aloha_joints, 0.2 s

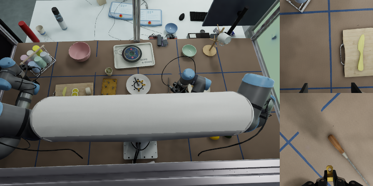R joints 36 -83 122 -90 114 -73, 358 -325 138, 0 0 -100, 69 72 0, 15. L joints -87 -80 -104 -80 -135 4, 390 809 215, -13 2 -99, -4 -100 -2, 88. Camera -165 23 1438, 37 -2 -93, -4 -100 1
[-1.512, -1.402, -1.815, -1.401, -2.359, 0.070, 1.00, 0.625, -1.449, 2.132, -1.578, 1.986, -1.281, 0.17]

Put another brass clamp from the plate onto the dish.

[-1.512, -1.402, -1.815, -1.401, -2.359, 0.070, 1.00, 0.647, -1.291, 2.187, -1.797, 2.000, -1.302, 0.00]
